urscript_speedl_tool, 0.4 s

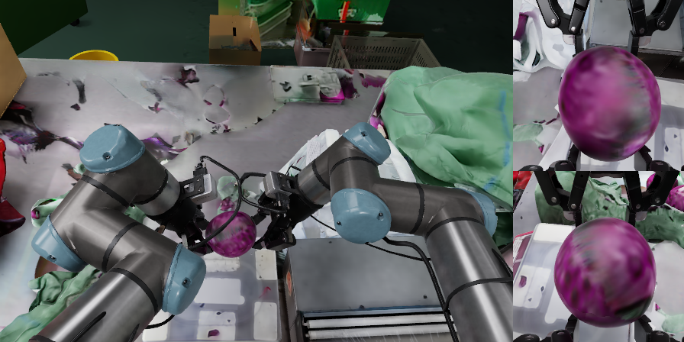R 53 648 363, -52 85 -8, -15 0 99, 53. L -52 646 346, 39 92 6, 16 0 -99, 52. Camera 902, 6 77 63, 100 -8 0

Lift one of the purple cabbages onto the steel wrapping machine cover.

speedl(in_tool([-0.205, -0.038, -0.127, -0.12, 0.01, 0.19]), a=5) # right
rq_move(103) # right
speedl(in_tool([0.223, 0.017, 0.100, -0.11, 0.00, 0.22]), a=5) # left
rq_move(104) # left
